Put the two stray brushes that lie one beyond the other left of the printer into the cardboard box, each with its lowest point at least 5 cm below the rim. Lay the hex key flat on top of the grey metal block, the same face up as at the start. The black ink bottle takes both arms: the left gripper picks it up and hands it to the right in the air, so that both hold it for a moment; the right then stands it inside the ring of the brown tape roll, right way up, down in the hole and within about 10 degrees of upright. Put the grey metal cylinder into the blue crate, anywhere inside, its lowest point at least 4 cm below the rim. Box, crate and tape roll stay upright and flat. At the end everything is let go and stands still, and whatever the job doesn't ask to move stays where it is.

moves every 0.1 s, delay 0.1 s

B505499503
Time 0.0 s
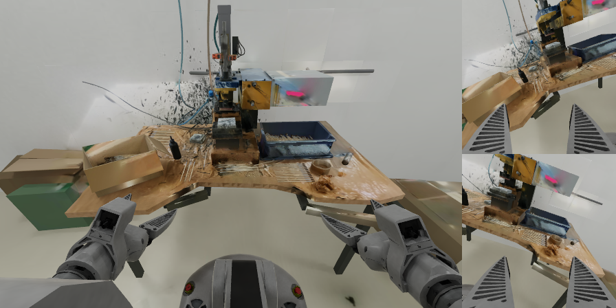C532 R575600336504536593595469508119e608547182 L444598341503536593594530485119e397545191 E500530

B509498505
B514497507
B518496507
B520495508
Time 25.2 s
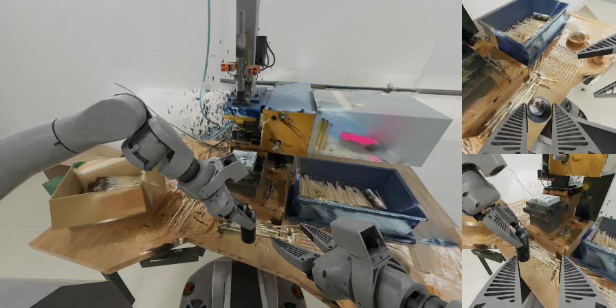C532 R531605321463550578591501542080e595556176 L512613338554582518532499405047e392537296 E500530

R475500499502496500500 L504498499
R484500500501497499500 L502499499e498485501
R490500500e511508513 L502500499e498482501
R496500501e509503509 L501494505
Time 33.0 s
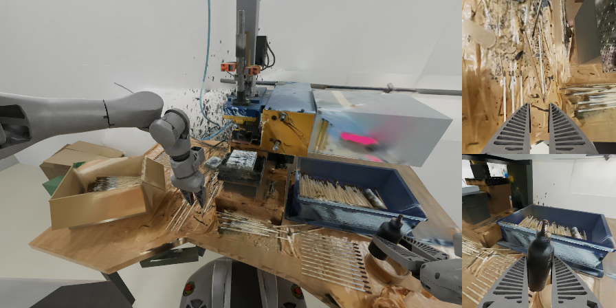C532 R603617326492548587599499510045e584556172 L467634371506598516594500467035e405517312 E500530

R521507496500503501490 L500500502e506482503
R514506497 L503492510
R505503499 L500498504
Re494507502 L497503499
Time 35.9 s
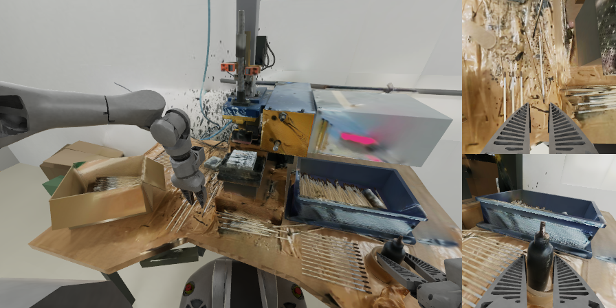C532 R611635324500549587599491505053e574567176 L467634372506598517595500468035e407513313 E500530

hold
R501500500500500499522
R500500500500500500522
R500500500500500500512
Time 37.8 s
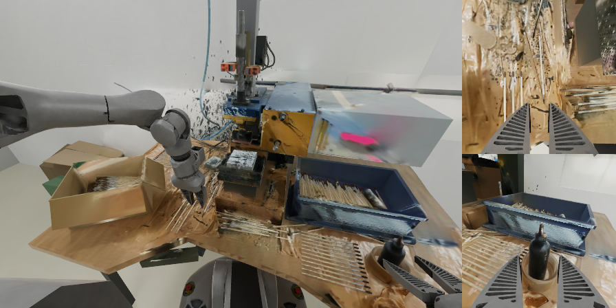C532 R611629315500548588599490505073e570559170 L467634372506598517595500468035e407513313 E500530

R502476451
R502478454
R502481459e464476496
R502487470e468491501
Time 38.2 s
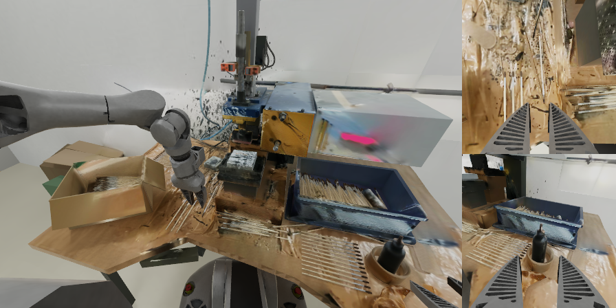C531 R610616298500548588599491505073e555543166 L467630373506598517594500467035e406509314 E500530

R502491481
R501495491
R500498496
hold
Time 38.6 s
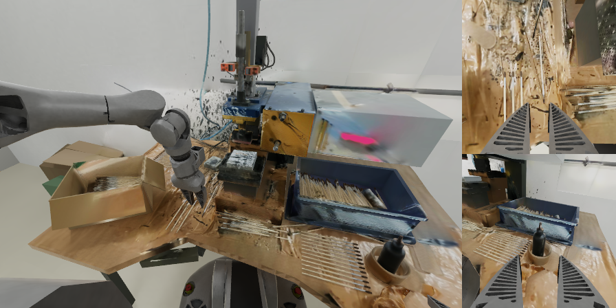C532 R611617291500549587599490505073e549544166 L467634372506598517595500468035e407513313 E500530

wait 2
L502506502498499500494
L504512505496497500494
L509521506495496501489
L512527507494495502492e535503523
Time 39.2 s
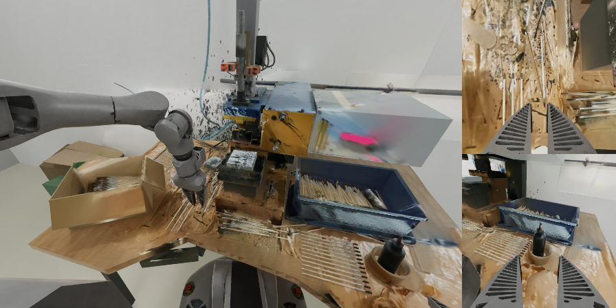C532 R611617291500549587599490505073e549544166 L468637374505599514596500471027e410513315 E500530

L511523505496497501494e530500518
L510511509
L505508505
L501510501
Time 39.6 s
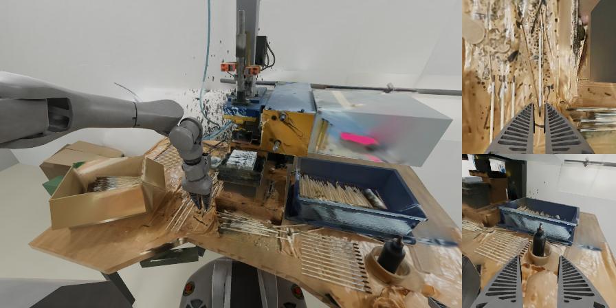C532 R611617291500548587599490505073e549544166 L471644376503599510597500474019e420515321 E500530

L500509499
L500508499e506496503
L500506499e507494503
L502499503
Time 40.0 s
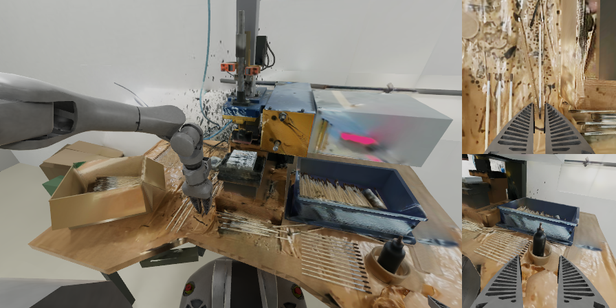C532 R611617291500548587599490505073e549544166 L471648375503600510596500474019e421515322 E500530

L501499503
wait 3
L500501499
L501501499
L501501500500500500493
L501501500500500500493
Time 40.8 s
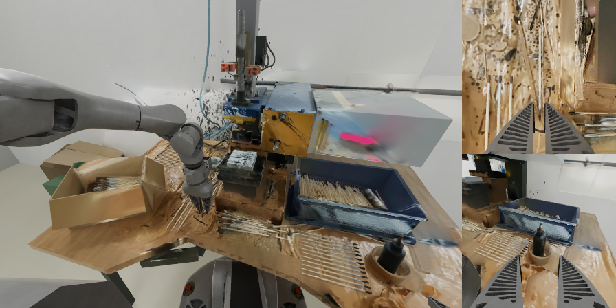C531 R610612292501548587599490504073e547540167 L471644378503599510596500473017e421510324 E500530

L500501500500500500494
Le505495502
Le505494502
hold
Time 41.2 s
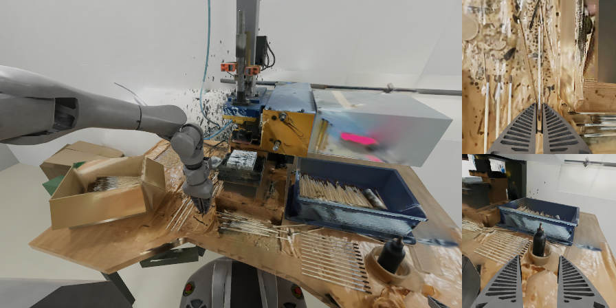C531 R610612292501548587599490504073e547540167 L471644377503599510596500473009e422510324 E500530

L500500501500500500491
L500500500500500500491
hold
hold
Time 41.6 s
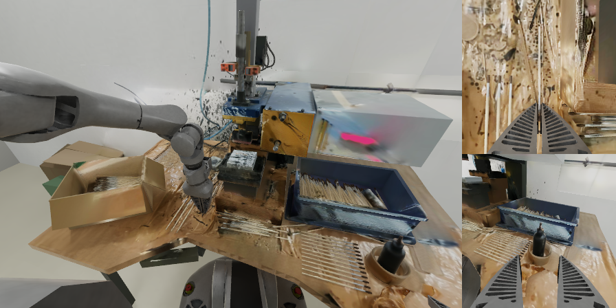C531 R610612292501548587599490504073e547540167 L471644377503599510596500473004e423509324 E500530

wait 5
L499496500
L498491500
L494482500
L489476499500502500496
L481467501500503500496
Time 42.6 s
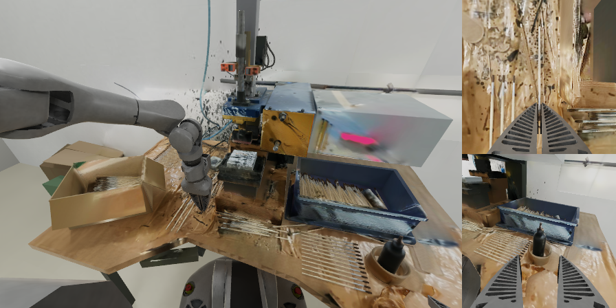C531 R610612292501548587599490504073e547540167 L470640377503599510596500473004e421506323 E500530

L476460502500504500496
L469454503500506500496
L463451504500507500496
L457451505500507500496
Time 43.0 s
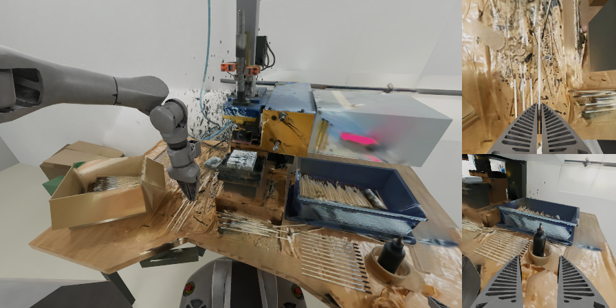C531 R610612292501548587599490504073e547540167 L460625378504600509594500466004e414498318 E500530

L455453505501508500496
L455456503500508500496
L455459501499507499496
L458469499499506499496
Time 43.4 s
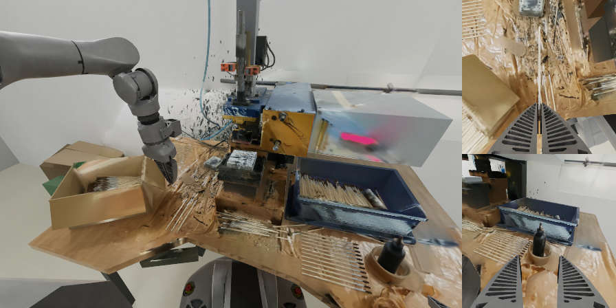C531 R610612292501548587599490504073e547540167 L443607380505599509589500455004e407491311 E500530

L463469503501506499496e499470483
L466471504501506500496e497478485
L468473507502506500496
L464482503500505499496
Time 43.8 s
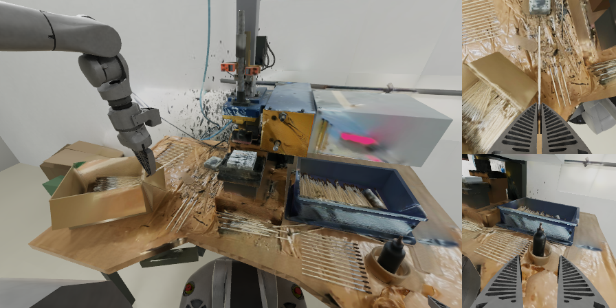C531 R610612292501548587599490504073e547540167 L427598381505600508585500447004e406482305 E500530

L462485503500505499496
L454487506501507499496
L446489507502508499496
L441491507502508499496
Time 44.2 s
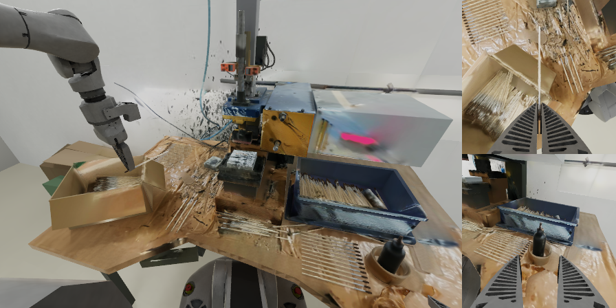C531 R610612292501548587599490504073e547540167 L408594382506600507580500439004e404480302 E500530

L440493507501508499496
L441496507501508499496
L442500505501508500496
L449510503500507500496
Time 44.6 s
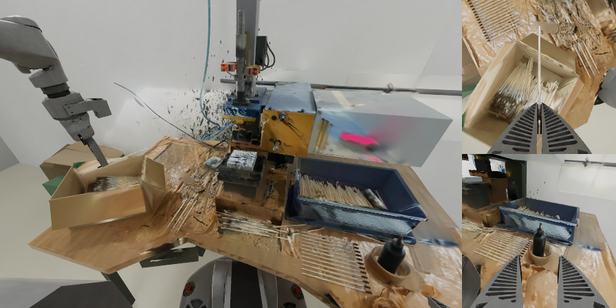C531 R610612292501548587599490504073e547540167 L385591385508599507572500430004e403483302 E500530

L455519501500506500496
L467530500499505500496
L475537499499503501496
L487548498
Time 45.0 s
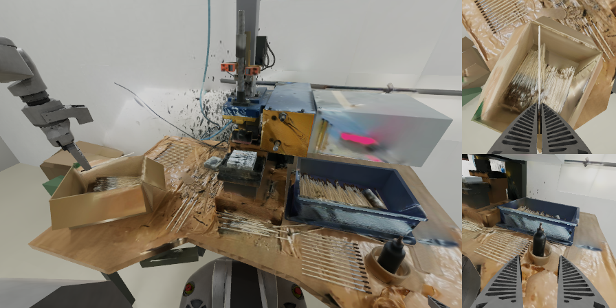C531 R610612292501548587599490504073e547540167 L368599387508599507566500425004e404493309 E500530

L494553499
L498551498
L499548497
L500539498
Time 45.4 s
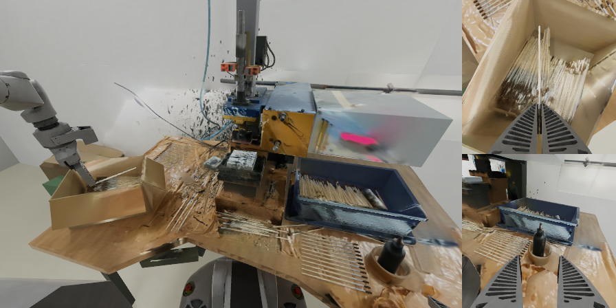C531 R610612292501548587599490504073e547540167 L366617387508599507566500425004e406505314 E500530

L500532498
L501522499
L501515499
L501507501500500499517e506510505
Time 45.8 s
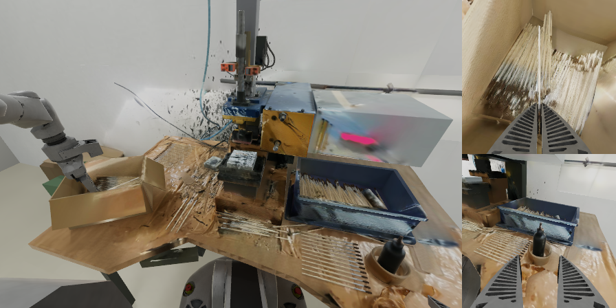C531 R610612292501548587599490504073e547540167 L366628386508600506566500425004e407513316 E500530

L500502502500500499517e505507504
L501502500500500500514
L499504496
L498500498e503501502
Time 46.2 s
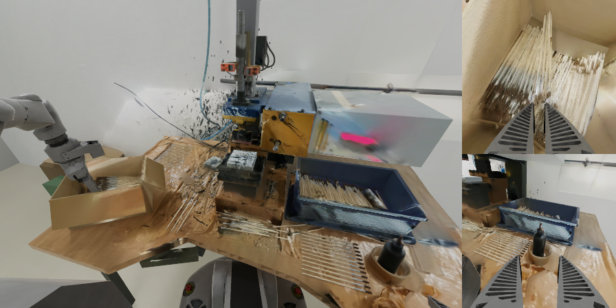C531 R610612292501548587599490504073e547540167 L367629387509599507565500424019e408515317 E500530

L497499499e506503505
L502495508
L503499504
hold
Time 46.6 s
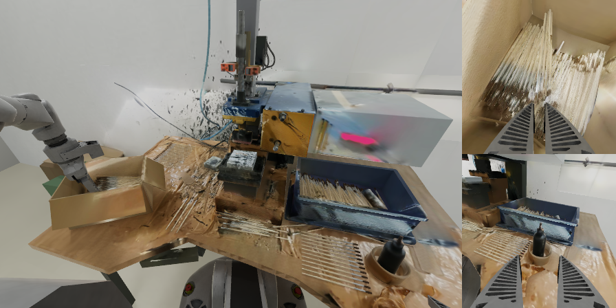C531 R610612292501548587599490504073e547540167 L366629386508599507565500424019e409515317 E500530

hold
L501499501
L502499502
L502499502
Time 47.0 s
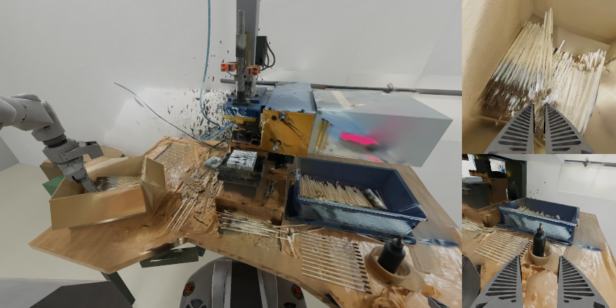C531 R610612292501548587599490504073e547540167 L366630386508599507566500425019e409515317 E500530

L501500501
hold
hold
hold
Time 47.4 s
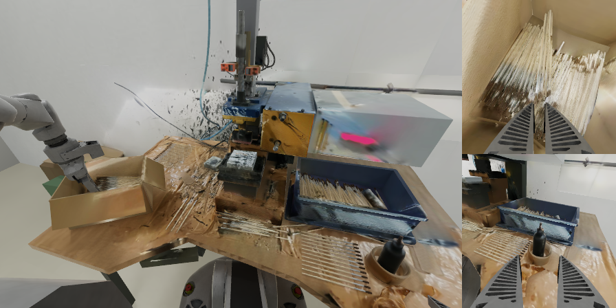C531 R610612292501548587599490504073e547540167 L366629386508599507566500425019e409514317 E500530

L500495500
L500490500
L499479500
L498471498
L499457499501499499500
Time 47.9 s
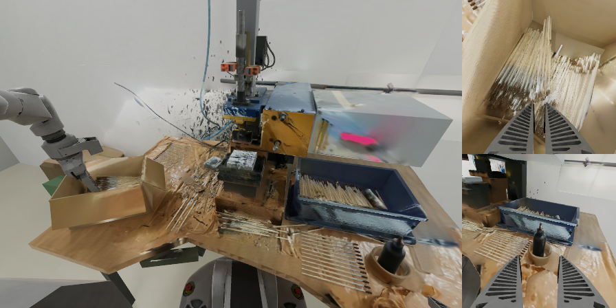C531 R610612292501548587599490504073e547540167 L366624387508599507565500424019e408510316 E500530

L500448500
L505444503503498498500
L511445506504497497500
L522454508504496496500
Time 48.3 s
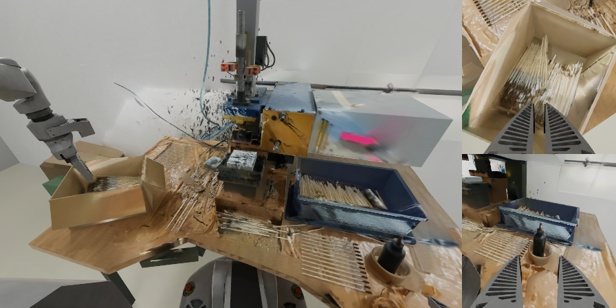C531 R610612292501548587599490504073e547540167 L368605387510599509567500425019e405497310 E500530

L530463510504496497500
L541477513505496497500
L551485516506496496500
L558494516505496495500
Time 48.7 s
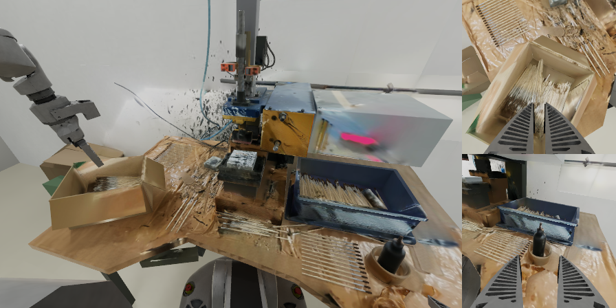C531 R610612292501548587599490504073e547540167 L382594391514598516570501429019e402486303 E500530

L562499517504496496500
L561506515504496496500
L560510514504496497500e494507498
L558518513503496497500e494514502
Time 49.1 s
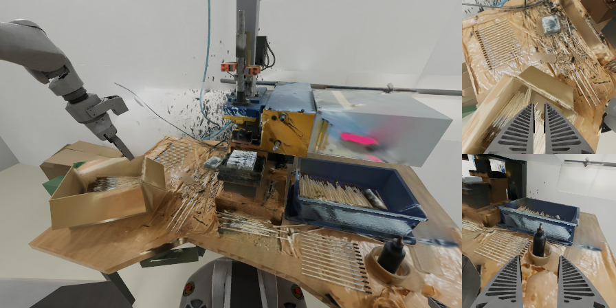C531 R610612292501548587599490504073e547540167 L407592399519595525574503433019e401483300 E500530

L555529508502496496500
L552535507502496496506
L553536509503496496506
L553538510503497497506
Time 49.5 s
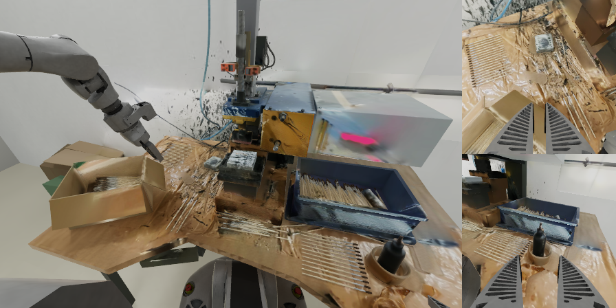C531 R610612292501548587599490504073e547540167 L430601405523592532579502438022e400489303 E500530

L554539511503497497500
L555538512503497497506e508530520
L556538512503497496505e509533520
L551543506502498496505
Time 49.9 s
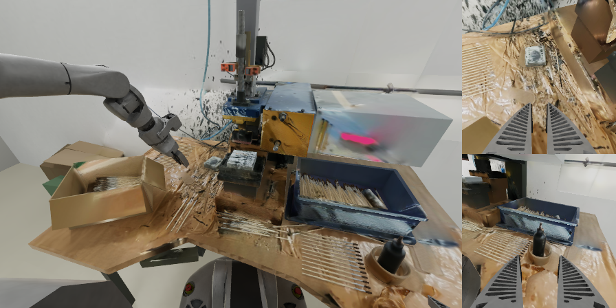C531 R610612292501548587599490504073e547540167 L452612412526588539582502443028e403497310 E500530

L547538507502498497500
L541527508503498498500
L533522506502499498500
L523515504501499498500
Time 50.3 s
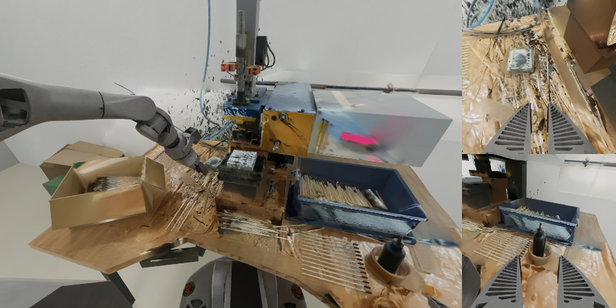C531 R610612292501548587599490504073e547540167 L469625415528586544584500446031e409506316 E500530

L515510503e504513505
L508505502e500509501
L500507497
L498503498
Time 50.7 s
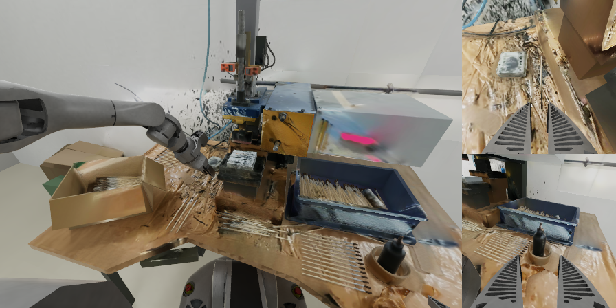C531 R610612292501548587599490504073e547540167 L475628415529585544585499447031e411511318 E500530

hold
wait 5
L506506507
L513512515
L524520524501500500490
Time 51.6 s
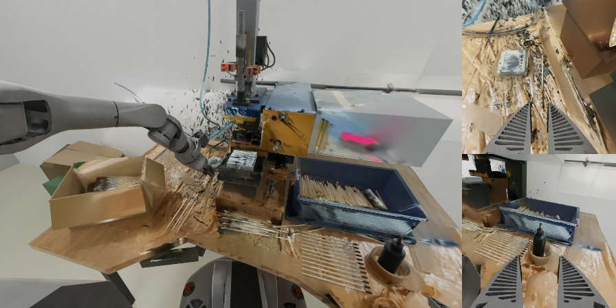C531 R610612292501548587599490504073e547540167 L475630417528585544585500447031e414512320 E500530

L531525531501500500490
L526523525500501499491
L519517517
L509513509
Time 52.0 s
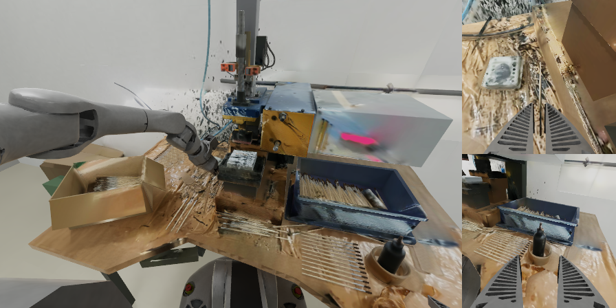C531 R610612292501548587599490504073e547540167 L483638427528585545585500447019e427518326 E500530

L505512502
L502510500
L501507500
L502504500e499506499
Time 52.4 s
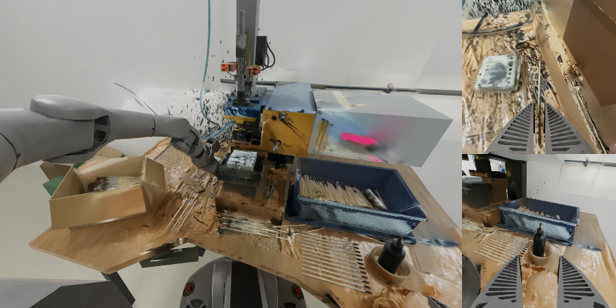C531 R610612292501548587599490504073e547540167 L485642428528585545585500447018e431521327 E500530

L502503500
L499504498
L498502499
hold
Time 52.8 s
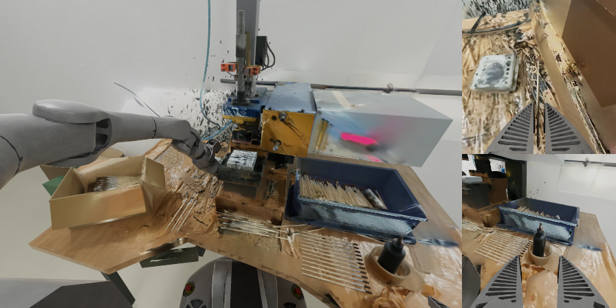C531 R610612292501548587599490504073e547540167 L486643428529585545584500447018e431522327 E500530

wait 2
L499501501
L499502501
L500502501500500500494
L502502500500500500494
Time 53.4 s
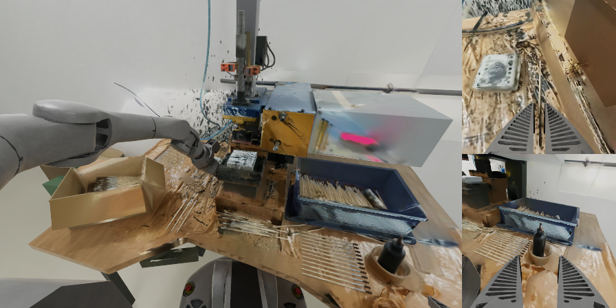C531 R610612292501548587599490504073e547540167 L485643429528585545585500447017e431522327 E500530

L502502500500500500494
L502501500
hold
hold
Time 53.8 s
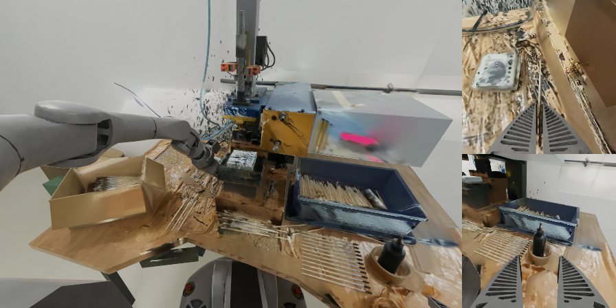C531 R610612292501548587599490504073e547540167 L485644429528585545585500447009e432523327 E500530

L502500500500500500492
L501500500500500500492
hold
hold
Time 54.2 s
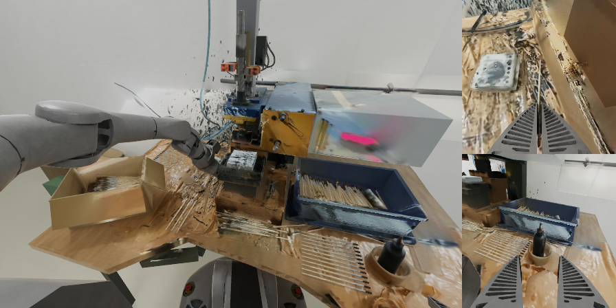C531 R610612292501548587599490504073e547540167 L485644429528585545585500447005e432522327 E500530

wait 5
L499496501
L498491501
L492482499
L488475498500501500496
L480465496500502501496
